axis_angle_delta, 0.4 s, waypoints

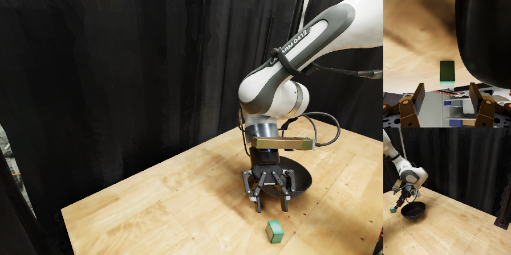R 419 195 58, -61 37 -70, -53 -85 1, 67. Camera 262 568 481, 71 -52 -48, -58 -82 2

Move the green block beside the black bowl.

position: -2.5 1.3 -3.3; rotation: 0.74 -0.64 -0.20 0.6; gripper: 6.6
